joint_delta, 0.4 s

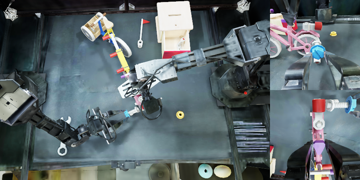R joints 7 14 0 -4 73 -104, -37 -37 124, 6 4 -100, -40 92 1, 23. L joints -41 35 33 -68 -79 25, -126 18 65, 40 -91 -6, -91 -40 -6, 24. Camera -290 -27 914, 30 0 -95, -3 -100 -1

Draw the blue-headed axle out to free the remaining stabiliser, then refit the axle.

R500500500500500500477 L458560351439513596476
